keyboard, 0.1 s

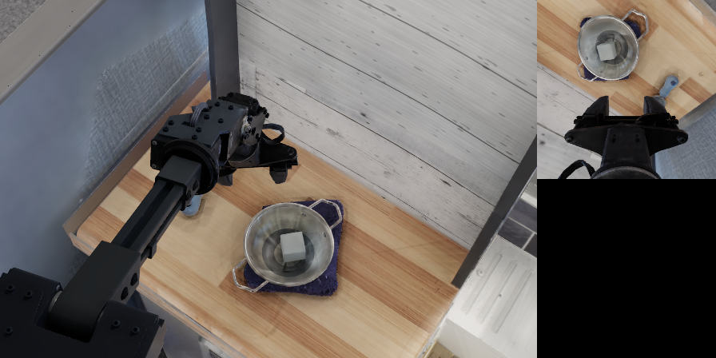R -17 746 391, 13 97 20, -99 13 1, 44. Camera 858, 0 89 46, 100 0 0

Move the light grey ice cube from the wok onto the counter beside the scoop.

> d8 f2 s8 k1 q1 x1
